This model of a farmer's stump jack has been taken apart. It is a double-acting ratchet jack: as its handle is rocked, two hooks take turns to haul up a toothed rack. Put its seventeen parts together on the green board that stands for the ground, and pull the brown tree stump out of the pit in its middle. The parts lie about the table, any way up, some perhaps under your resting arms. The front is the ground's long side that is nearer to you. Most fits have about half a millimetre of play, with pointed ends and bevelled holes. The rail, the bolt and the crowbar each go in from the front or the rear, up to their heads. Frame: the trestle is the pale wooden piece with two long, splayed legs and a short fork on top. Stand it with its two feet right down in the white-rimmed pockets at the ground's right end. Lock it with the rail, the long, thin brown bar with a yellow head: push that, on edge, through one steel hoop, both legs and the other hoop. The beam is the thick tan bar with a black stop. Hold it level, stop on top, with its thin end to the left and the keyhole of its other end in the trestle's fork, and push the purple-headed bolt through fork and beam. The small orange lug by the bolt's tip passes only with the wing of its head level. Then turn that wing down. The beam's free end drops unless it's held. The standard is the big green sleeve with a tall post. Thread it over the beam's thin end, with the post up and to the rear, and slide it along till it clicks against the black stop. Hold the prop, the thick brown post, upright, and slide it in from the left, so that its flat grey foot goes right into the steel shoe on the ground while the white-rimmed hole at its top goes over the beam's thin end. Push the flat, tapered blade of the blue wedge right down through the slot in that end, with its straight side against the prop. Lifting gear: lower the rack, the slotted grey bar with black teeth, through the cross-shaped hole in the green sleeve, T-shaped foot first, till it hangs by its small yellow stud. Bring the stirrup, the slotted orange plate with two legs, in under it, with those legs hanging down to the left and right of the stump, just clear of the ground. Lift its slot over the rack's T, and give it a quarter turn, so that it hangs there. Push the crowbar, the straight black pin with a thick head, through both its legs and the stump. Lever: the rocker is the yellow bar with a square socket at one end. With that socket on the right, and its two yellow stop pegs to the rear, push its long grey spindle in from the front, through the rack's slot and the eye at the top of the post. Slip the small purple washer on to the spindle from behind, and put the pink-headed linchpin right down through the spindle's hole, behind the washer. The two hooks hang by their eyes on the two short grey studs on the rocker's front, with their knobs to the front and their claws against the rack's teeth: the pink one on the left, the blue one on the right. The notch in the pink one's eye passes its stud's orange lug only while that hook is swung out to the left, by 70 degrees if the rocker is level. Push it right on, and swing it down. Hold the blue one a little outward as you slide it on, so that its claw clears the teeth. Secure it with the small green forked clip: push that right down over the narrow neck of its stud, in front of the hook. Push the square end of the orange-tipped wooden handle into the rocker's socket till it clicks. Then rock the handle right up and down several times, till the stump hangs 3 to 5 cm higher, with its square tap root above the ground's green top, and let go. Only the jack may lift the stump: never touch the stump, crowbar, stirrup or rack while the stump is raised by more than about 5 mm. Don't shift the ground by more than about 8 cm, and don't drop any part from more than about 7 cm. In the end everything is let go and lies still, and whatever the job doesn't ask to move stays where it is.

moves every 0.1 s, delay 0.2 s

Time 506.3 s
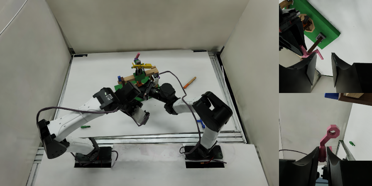C558 R485682374414497552503599511014 L483681350533588534454547424029

R522489516490532503490 L502491506497481473500
R526490514490533504490 L502490506498482473500
R528491513491533504490 L502490506498482472500
R530492512491533504490 L502489507498483472500
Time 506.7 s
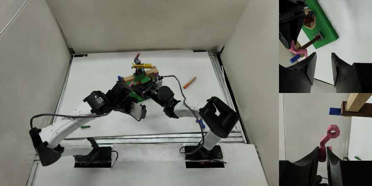C558 R488677377432498573502600504014 L480679351543581540479553417029

R531491511492533504490 L502488507498484471500
R531489510493532505490 L503487508499484471500
R530485509494532505490 L503487508499485470500
R525478510496531507490 L503485508500486470500
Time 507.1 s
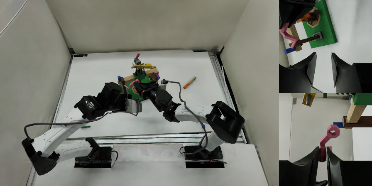C558 R493674378454502589499600498014 L476677352552570548506554416029

R521474510498530507490 L502484509500487469500
R506474514499525507490 L502483509501488469500
R493479518498521506490 L503482509501489469500
R490493525497515503490 L503480509502490468500
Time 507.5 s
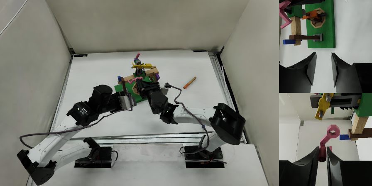C558 R497665379478499598491600499014 L473675353559557557531549419029

R492507528496511500490 L502479509503491468500
R500515521496507497490 L501479509504492468500
R504513514497504498490 L501479509504493468500
R506509509498503498490 L501477509505495468500
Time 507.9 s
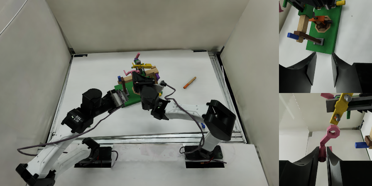C558 R491661385489499599487599500014 L470672354563540566553540425029

R506507507498502499490 L500474508506496467500
R505507506 L498470506508498467500
R505507506 L498468505509499467500
R504507505 L497466503511501467500
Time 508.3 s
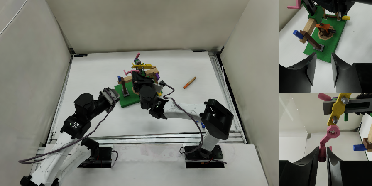C558 R492662386490499600488599499014 L466670356564522574569526432029

R503506503 L496464502513503468500
R500505501 L493468501514503471500
R499503500 L493470501513504475500
R499502500 L495474499512504480500
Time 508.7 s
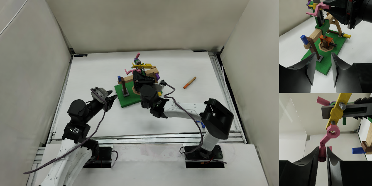C558 R493663387492501600488599498014 L462666359563499578578510438029

L497480498510504486500
L498485498508504490500
L498490499506503493500
L497495500505502494500
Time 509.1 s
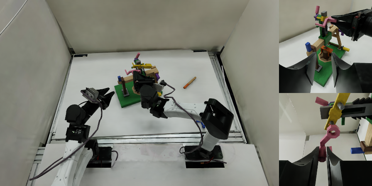C558 R493663387492501600489599498014 L459662360561484578579502438029

L496498501504501495500
L496501502503501496500
L498499501502501497500
L500498500502502498500
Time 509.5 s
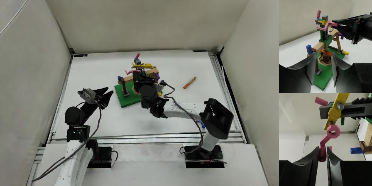C558 R493664387492501600489599498014 L458662360560480578579500439029

L501499500502502498500
hold
hold
hold
